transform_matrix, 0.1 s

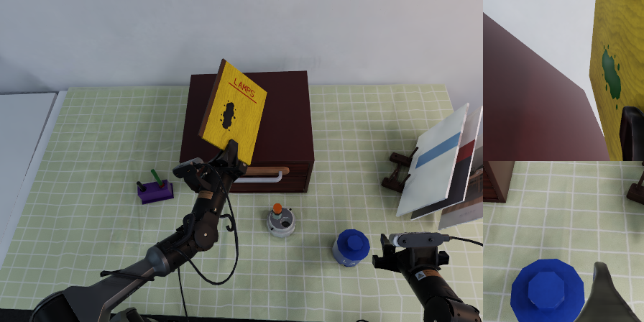R 220 -278 195, 75 7 -66, 10 -100 0, 43. L 381 89 314, 98 -22 -2, -14 -71 69, 5. Camera 3 -11 945, 47 10 -88, 7 -99 -8
right matrix: 0.657 0.099 0.747 0.220 0.069 -0.995 0.071 -0.278 0.751 0.005 -0.660 0.195; gripper: 0.043
left matrix: 0.165 -0.143 0.976 0.381 0.665 -0.714 -0.217 0.089 0.728 0.685 -0.023 0.314; gripper: 0.005

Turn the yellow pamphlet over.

right gripper: 0.044
left matrix: 0.048 -0.196 0.979 0.378 0.182 -0.962 -0.201 0.093 0.982 0.188 -0.010 0.320; gripper: 0.000
